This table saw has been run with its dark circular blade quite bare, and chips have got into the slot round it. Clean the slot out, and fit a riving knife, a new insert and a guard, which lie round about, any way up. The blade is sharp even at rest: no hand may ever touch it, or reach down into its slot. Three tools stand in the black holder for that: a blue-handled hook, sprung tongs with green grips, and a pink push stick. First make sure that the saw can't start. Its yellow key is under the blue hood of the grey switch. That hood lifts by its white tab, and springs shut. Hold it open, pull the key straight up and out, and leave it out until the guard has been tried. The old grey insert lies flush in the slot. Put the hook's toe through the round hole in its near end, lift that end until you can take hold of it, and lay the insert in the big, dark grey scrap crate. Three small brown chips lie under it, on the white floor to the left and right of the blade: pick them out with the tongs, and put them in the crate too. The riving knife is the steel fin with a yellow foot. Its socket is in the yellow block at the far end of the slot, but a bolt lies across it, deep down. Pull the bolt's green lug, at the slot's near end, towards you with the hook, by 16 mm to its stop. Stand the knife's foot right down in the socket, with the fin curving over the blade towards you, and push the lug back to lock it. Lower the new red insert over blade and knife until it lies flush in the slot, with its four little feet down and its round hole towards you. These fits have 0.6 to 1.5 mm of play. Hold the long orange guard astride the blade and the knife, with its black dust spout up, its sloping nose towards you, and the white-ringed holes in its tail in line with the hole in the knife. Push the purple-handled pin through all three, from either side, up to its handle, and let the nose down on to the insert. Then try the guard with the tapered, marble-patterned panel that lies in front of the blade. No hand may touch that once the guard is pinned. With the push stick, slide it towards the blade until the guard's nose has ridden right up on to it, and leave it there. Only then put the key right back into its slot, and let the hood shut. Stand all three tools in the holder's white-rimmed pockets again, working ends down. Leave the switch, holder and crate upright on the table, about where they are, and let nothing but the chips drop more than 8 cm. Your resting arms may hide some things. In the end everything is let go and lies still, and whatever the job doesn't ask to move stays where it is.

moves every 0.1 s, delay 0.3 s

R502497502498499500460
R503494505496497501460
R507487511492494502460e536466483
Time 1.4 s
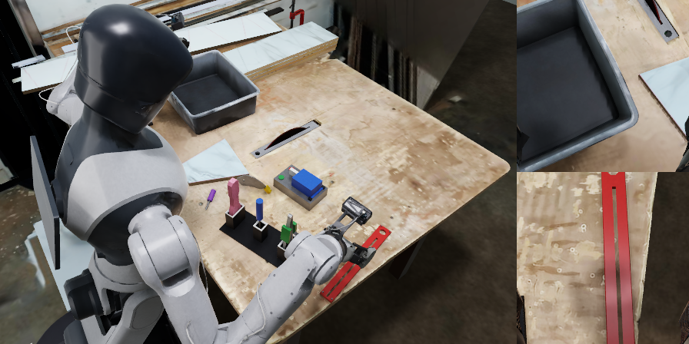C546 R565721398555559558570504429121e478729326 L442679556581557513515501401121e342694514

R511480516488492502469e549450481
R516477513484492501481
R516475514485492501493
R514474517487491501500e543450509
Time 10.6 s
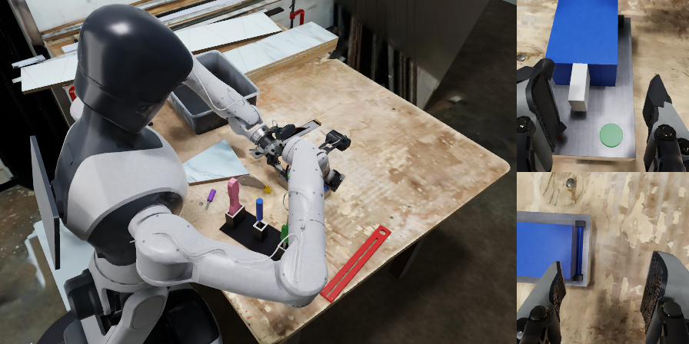C546 R558723456542578545572501431060e520684351 L530738478567533433430500429061e433660521

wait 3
R496501500498499498480 L496498504
R492502501496497497480 L492496508
R482504503492493494488 L483491518
R475505505488490491500 L476487525
R468507508485487488500 L471484539500498499500
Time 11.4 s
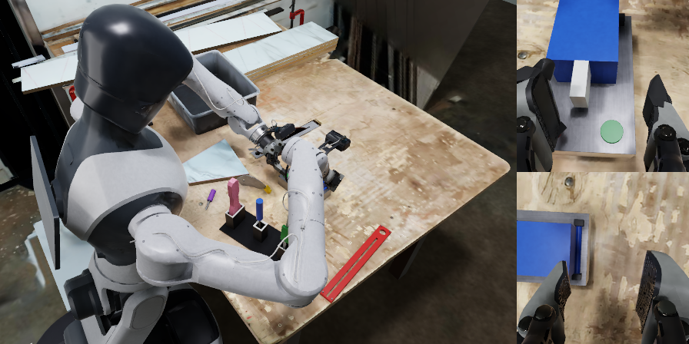C546 R557724456543579544573499431047e521683351 L529738479568533434430500428061e431659522

R468507511483485486500 L469483547499497499500
R470508514482484486500 L469483554499496500500
R473507516482484486500 L470483555500496499500
R476507518482485486500 L473484550500496499500
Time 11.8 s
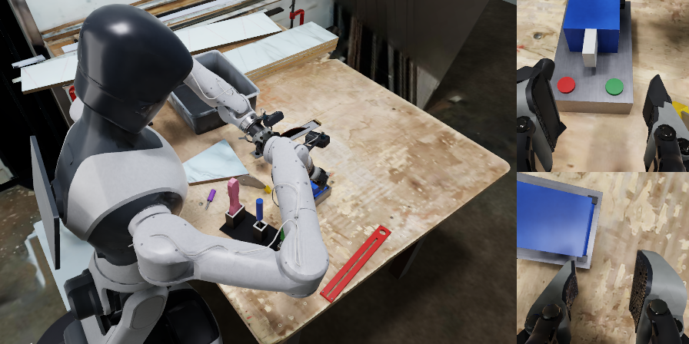C546 R548727457548580536580477445040e522679357 L519733491568532434431500428061e422654527

R479507519482485486500e494470544 L476486547500496499500
R481507519482485486500e490467545 L482488537500497499500
R483505519482484485500 L485491531e480503505
R485506521482484485500 L490494520500499499500e486503504
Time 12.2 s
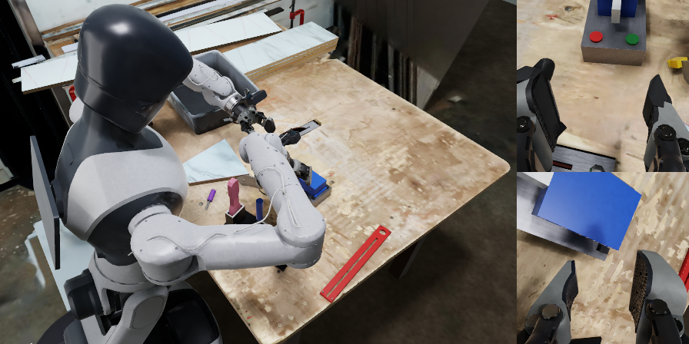C546 R537731463556578527582450472040e521672371 L507726512572531437434500425061e408652532

R487507522482485485500 L495495514
R491507524483486486500e475481546 L497499504
R495507526483486486500e471481544 L499500502
R500503524486488487500
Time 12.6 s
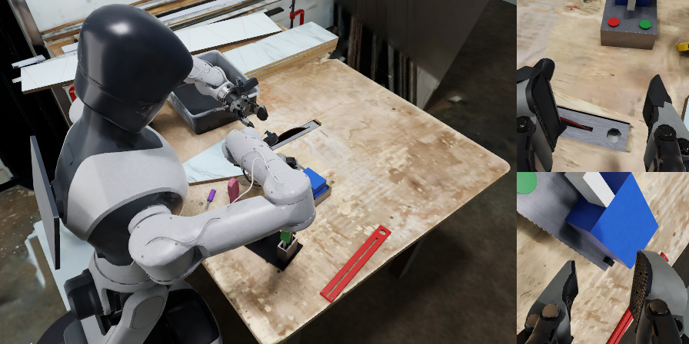C546 R531734470566572521573431505040e516663388 L502723523574530439436500423061e401652534

R500503520489490490500
R500502513493493493500e482491520
R500502509495496496500e483488516
R502497505498498497500
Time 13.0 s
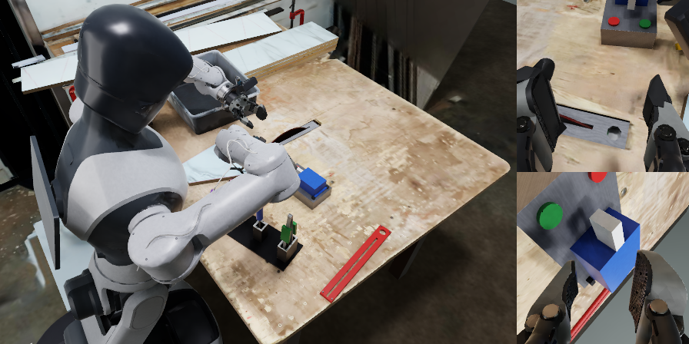C546 R530737480575563518555424536040e506658404 L501723523574529439437500423061e401652534

R502497502 Le503496498
Le503496498
hold
hold
